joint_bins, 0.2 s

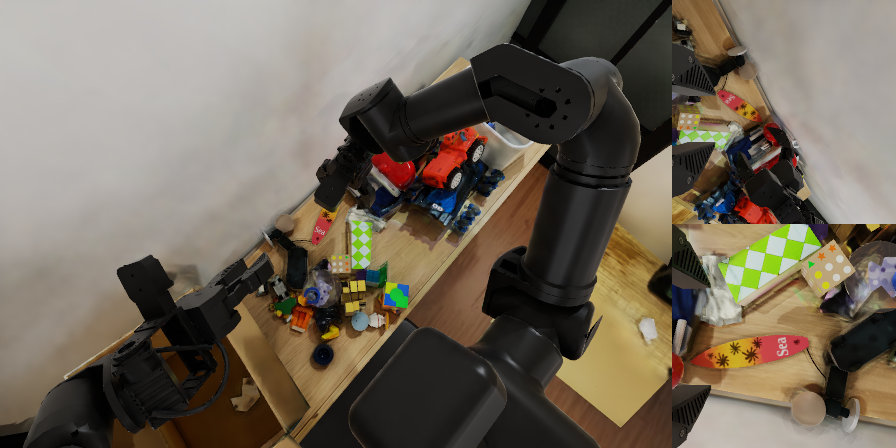R joints 25 -153 -2 -118 -63 6 36, 427 -278 122, 7 3 -100, 98 16 7, 89. L joints 72 121 100 -119 162 45 41, 384 0 343, 25 -68 -69, -58 -67 46, 44. Camera 168 32 966, 25 -27 -93, -74 -67 0

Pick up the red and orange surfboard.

146 131 109 135 146 133 139 210 128 128 128 128 128 128 128 106
